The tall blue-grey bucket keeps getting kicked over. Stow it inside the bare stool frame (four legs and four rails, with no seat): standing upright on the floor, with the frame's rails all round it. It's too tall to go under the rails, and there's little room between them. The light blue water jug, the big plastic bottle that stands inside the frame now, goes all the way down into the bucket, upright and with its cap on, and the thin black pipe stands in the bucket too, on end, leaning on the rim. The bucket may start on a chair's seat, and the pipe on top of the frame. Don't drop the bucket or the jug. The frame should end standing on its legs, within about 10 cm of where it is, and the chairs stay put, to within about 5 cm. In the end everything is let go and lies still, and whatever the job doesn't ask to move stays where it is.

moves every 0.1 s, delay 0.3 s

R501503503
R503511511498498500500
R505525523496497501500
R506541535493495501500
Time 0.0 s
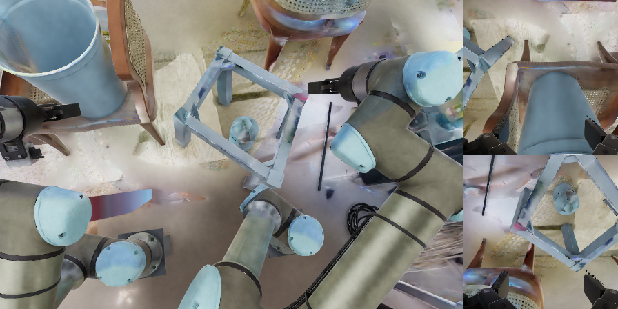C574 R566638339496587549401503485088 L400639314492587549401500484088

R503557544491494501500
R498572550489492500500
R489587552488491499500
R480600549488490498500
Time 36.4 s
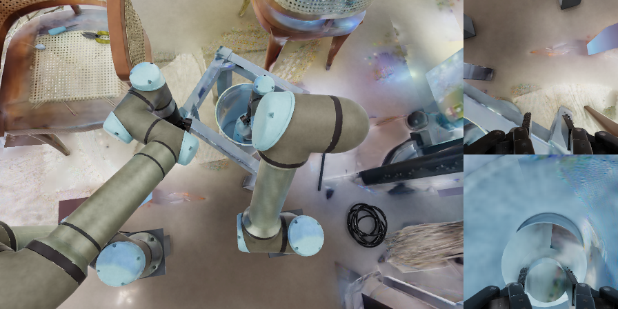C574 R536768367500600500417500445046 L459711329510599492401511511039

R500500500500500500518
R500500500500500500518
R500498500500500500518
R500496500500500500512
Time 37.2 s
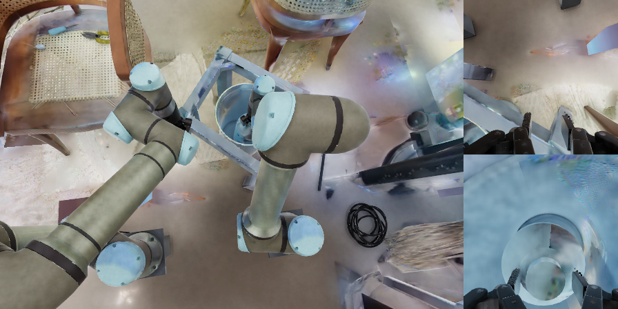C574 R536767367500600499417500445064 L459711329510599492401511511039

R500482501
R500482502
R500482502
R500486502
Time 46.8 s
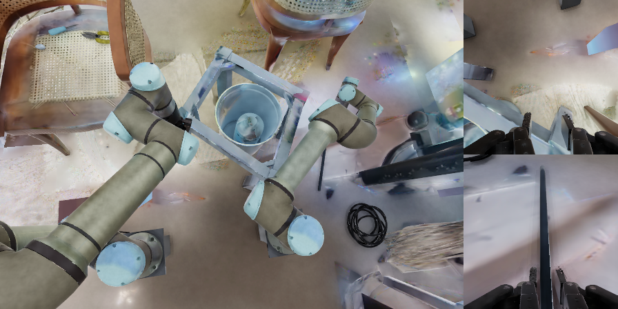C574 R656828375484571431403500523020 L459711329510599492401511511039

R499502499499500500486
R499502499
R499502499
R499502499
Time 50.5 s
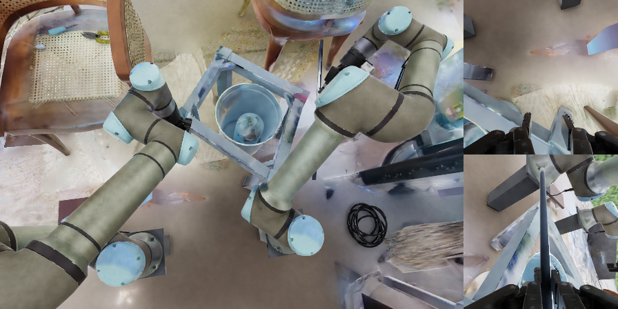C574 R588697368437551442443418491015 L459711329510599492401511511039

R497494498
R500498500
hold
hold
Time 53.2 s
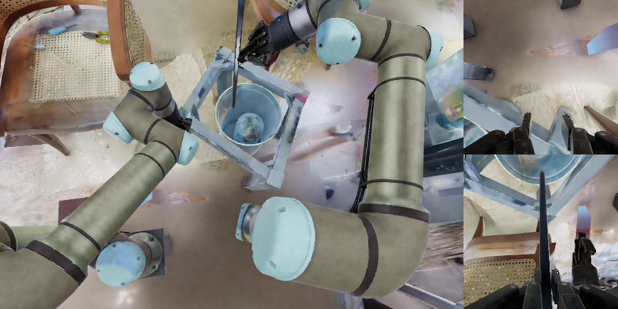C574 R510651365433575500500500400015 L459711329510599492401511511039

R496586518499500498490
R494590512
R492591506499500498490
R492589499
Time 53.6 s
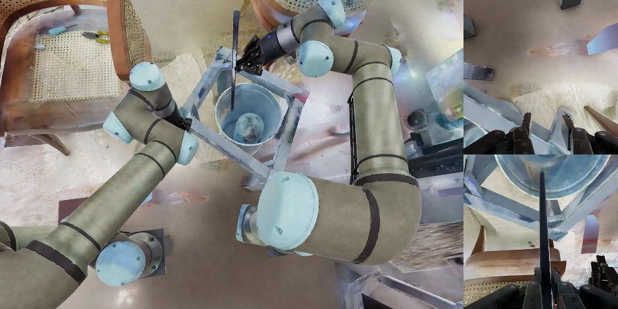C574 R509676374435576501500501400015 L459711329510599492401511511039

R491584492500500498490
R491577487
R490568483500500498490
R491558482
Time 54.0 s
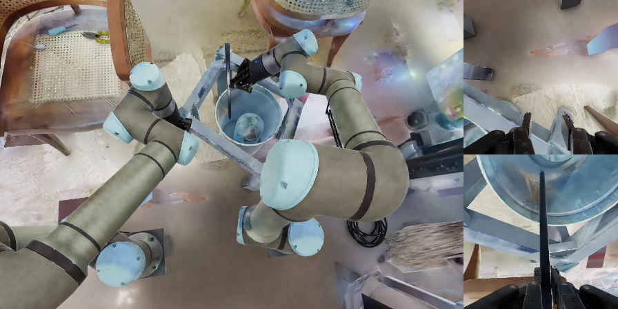C574 R506712376436577500500500400015 L459711329510599492401511511039

R492547482
R495534485
R497521490500500499490
R498509495
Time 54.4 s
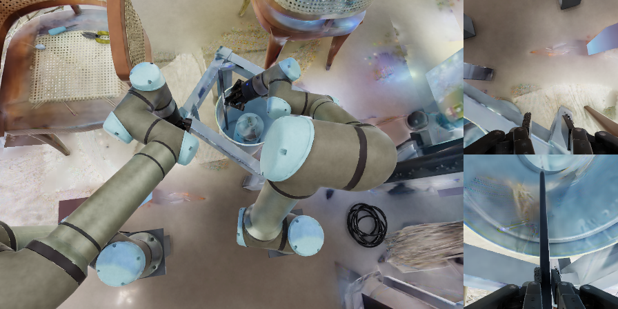C574 R503734370438578501500500400015 L459711329510599492401511511039

R499503498
hold
hold
hold
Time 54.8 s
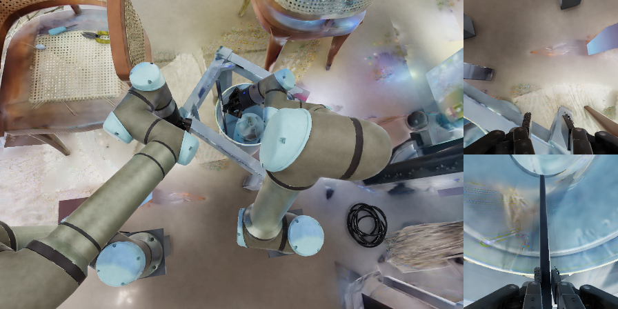C574 R502739367438579501499501400015 L459711329510599492401511511039

R500503500
R499505500
R499507500
R499506499500500499490
R499506499
R499505500
R499505500
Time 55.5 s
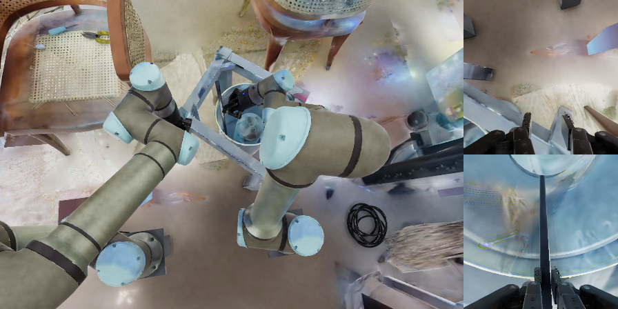C574 R502741367439579501500501400015 L459711329510599492401511511039

R499504500
R499503500500500499490
R499504500
R499503500
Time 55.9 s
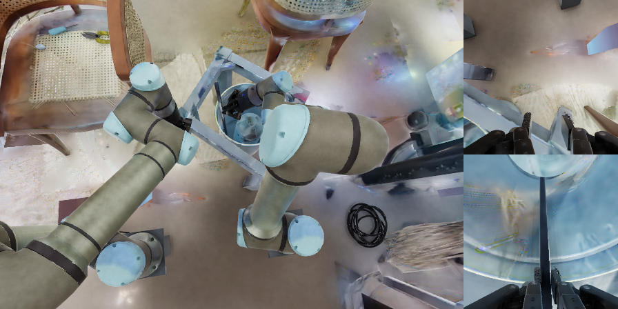C574 R502743367439579501500501400015 L459711329510599492401511511039

R499503500
R499502500
R500503500
R500503500
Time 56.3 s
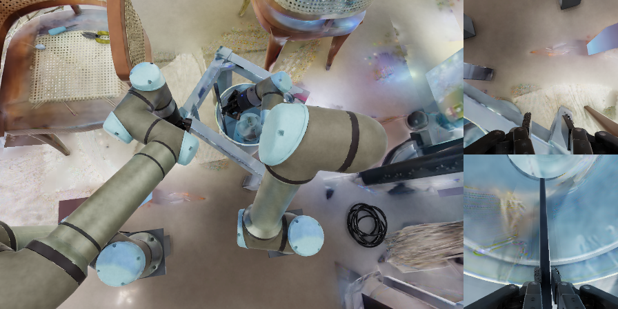C574 R501744367440580501500500400015 L459711329510599492401511511039

R500503500
R499503500
R499503500
R499503500500500499490
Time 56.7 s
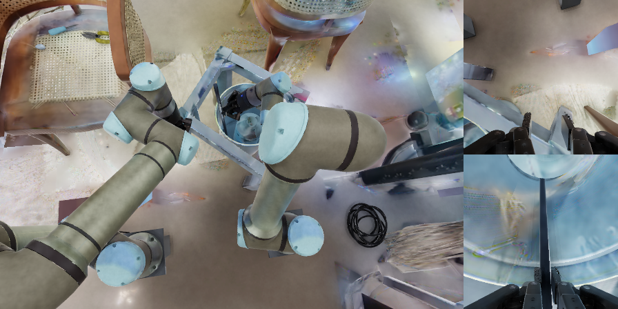C574 R501745367440580501500500400015 L459711329510599492401511511039

R500503500
R500502499
hold
hold
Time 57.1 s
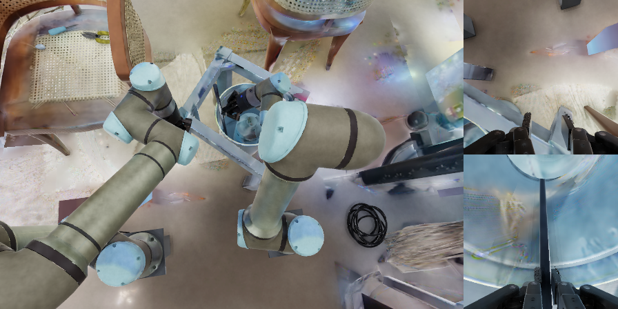C574 R501746367441580501500501400015 L459711329510599492401511511039

hold
R500499501500500500528
R500499501500500500528
R501497500500500500528
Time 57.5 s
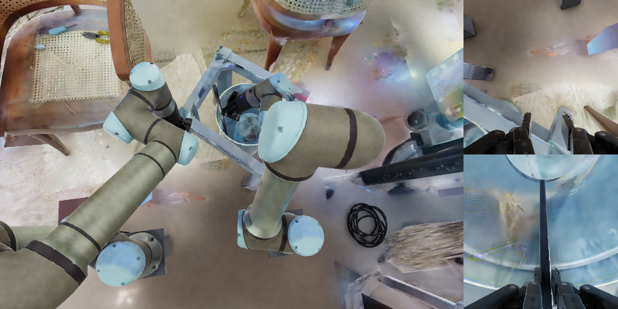C574 R501746367441580501500500400015 L459711329510599492401511511039

R502496500500500500517
R504491500500500500505
R507488500
R508484501
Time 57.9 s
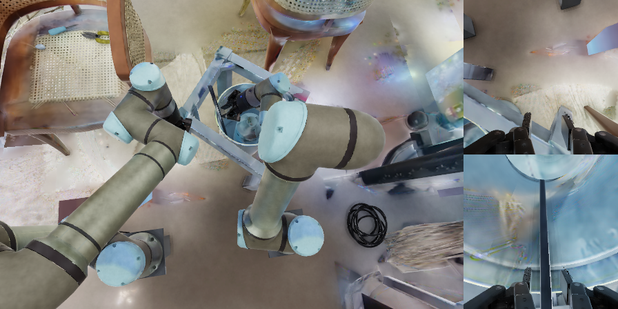C574 R501746367441580501500500400040 L459711329510599492401511511039

R509484502
R508484501
R509485501
R508486501
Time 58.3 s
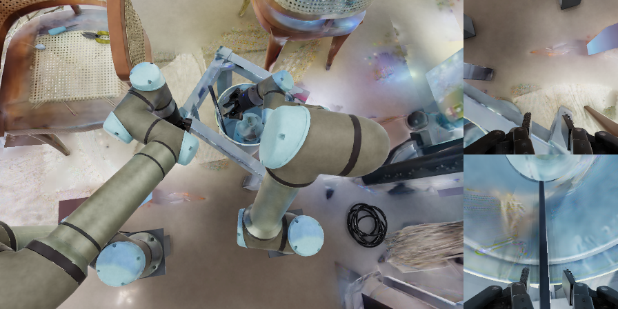C574 R503742367440580500500500400042 L459711329510599492401511511039

R505491502
R502495501
hold
hold
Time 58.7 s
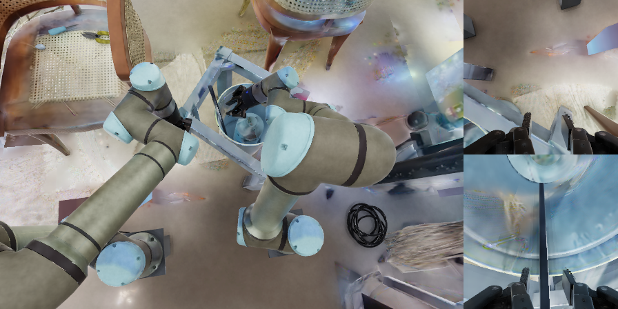C574 R506736367441580500500500400042 L459711329510599492401511511039

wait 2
R505498503
R518493509
R536484516500500499500
R554474521
R568466522500500498500
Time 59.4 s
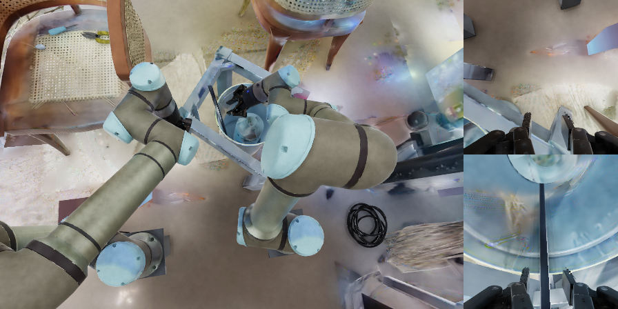C574 R508735368441580500500500400042 L459711329510599492401511511039

R578459519
R583453512
R583448504
R579447496
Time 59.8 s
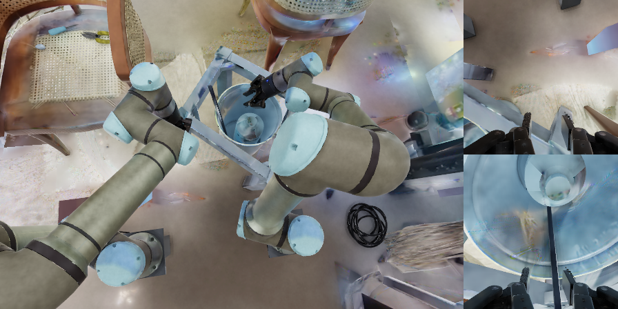C574 R527726375442581500500500400042 L459711329510599492401511511039

R571449490500500501500
R559455487
R544464487501500502500
R527477491
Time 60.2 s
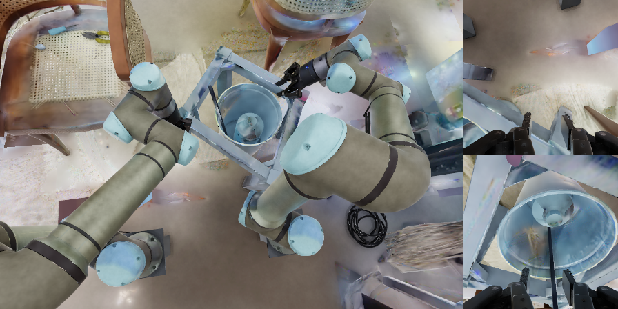C574 R559706375442581500500500400042 L459711329510599492401511511039

R512490496
R503497500
hold
hold
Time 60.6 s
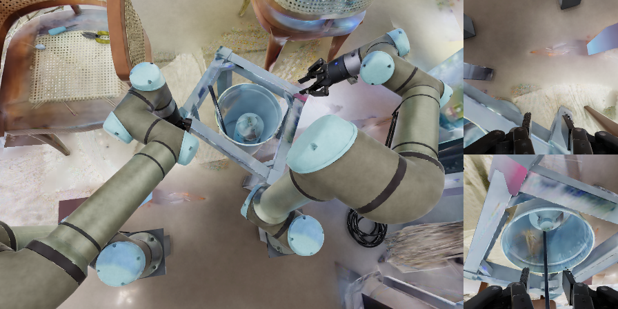C574 R571696372440580501500500400042 L459711329510599492401511511039

hold
hold
hold
hold
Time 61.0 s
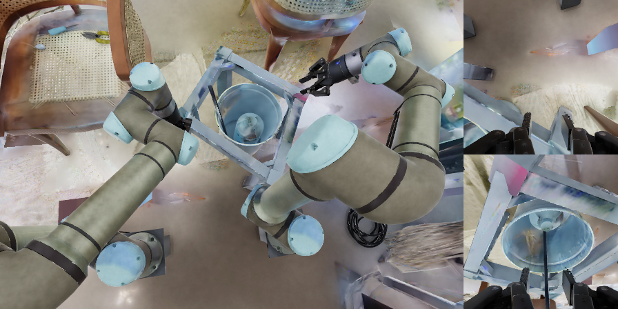C574 R571696372440580501500500400042 L459711329510599492401511511039

hold
hold
hold
hold
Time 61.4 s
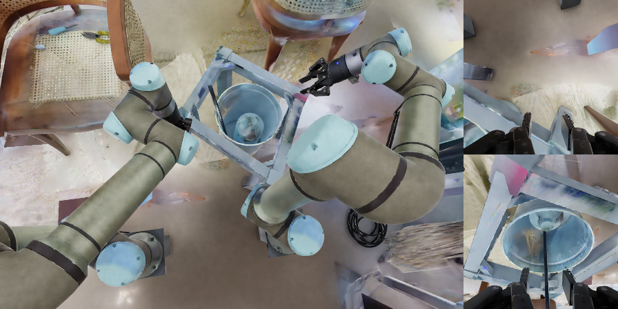C574 R571696372440580501500500400042 L459711329510599492401511511039

hold
hold
hold
hold
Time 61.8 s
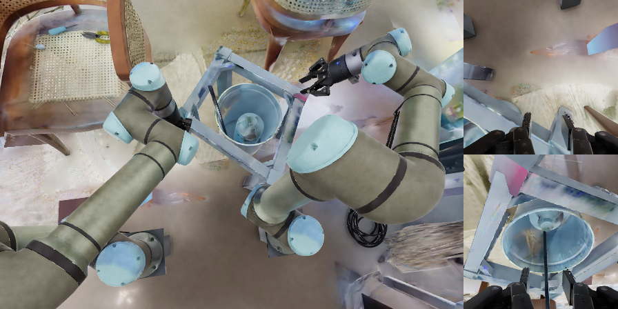C574 R571696372440580501500500400042 L459711329510599492401511511039

done
